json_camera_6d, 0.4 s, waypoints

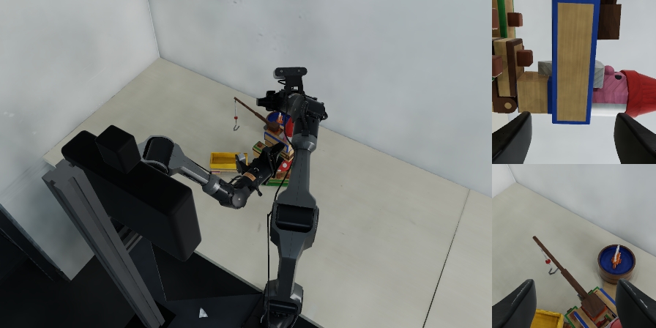R 93 -186 1140, -23 -28 93, 97 -4 23, 57. L 104 -33 1264, 65 -60 46, 0 -61 -79, 58. Camera 1176, -1 -61 -79
{"right": {"position": [0.093, -0.186, 1.140], "rotation": [0.029, -0.960, -0.280, 0.974, -0.037, 0.225], "gripper": 0.057}, "left": {"position": [0.104, -0.033, 1.264], "rotation": [-0.757, -0.517, 0.400, 0.001, -0.613, -0.790], "gripper": 0.058}}

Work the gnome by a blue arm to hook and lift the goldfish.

{"right": {"position": [0.093, -0.186, 1.140], "rotation": [0.030, -0.960, -0.279, 0.974, -0.035, 0.226], "gripper": 0.058}, "left": {"position": [0.120, -0.047, 1.276], "rotation": [-0.758, -0.515, 0.400, -0.003, -0.611, -0.792], "gripper": 0.057}}
